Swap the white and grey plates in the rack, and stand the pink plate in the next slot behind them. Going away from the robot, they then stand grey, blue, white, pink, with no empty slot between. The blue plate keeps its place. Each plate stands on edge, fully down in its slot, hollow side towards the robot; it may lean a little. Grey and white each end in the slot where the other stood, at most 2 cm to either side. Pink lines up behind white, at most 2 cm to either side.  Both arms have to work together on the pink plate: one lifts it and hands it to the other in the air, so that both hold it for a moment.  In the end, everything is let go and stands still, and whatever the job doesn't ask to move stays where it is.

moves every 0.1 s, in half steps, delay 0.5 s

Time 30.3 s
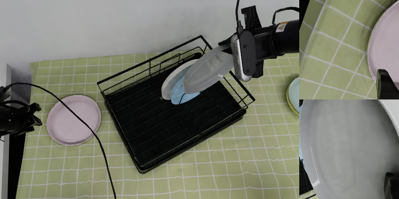C565 R542608333451572549474434571009 L416661303521596519580472552022

R506490504506502500492 L510536497497498494500
R506490504 L508534499
R504492504 L510532499
R504494502 L510532499
R504496502 L512532499
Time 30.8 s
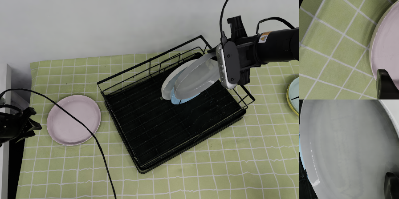C565 R538612332451572549474435571009 L416665300529593521573464558022

R504498502 L510526499
L508520497
L506516495
L506516495
L506516495
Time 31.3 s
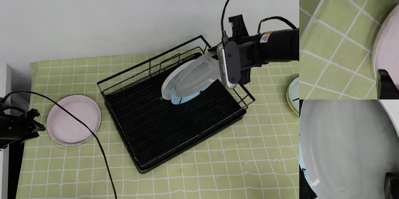C565 R539611332451571550475433570009 L417668301530593521573464558022

L506514495
L506512495
L504506496
L502504498
hold
hold
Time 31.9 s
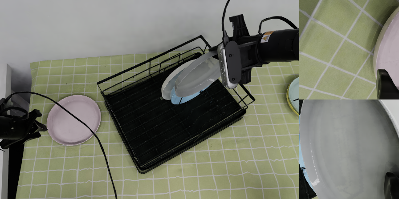C565 R539611332451571551474433570009 L418670301530593521572463559022

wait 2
R500504500500500498492 L498512500
R502508502 L496526500
R500520502500500494492 L496532500
R498528500 L496534500
R496540498502500494492 L500528502
R494546496 L502524504
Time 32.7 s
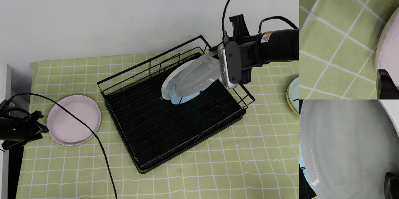C565 R539611332451571551474433570009 L418672300531593520572463559022

R492554495502498494492 L503520506
R492560495504498494492 L505520506
R493566493504498494492 L505520506
R493566493 L506518504
R493552493 L504514504
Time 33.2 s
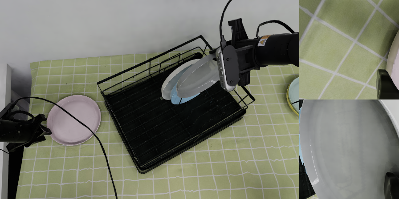C565 R540616333454572552473433569009 L418678300531593520572463559022

R493544493 L504512504
R493538493 L502510502
R493536493 L502508502
R493532493 L502508502
R492530495 L502506502
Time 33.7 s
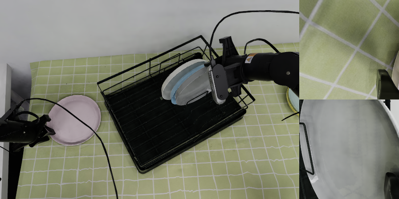C565 R540628332457573554470433567009 L419682301531593520572463559022

R490524495 L502504500
R490524495 L502504500
R492526495 L502504500
R492530495 L502504500
R492530495 L500504498
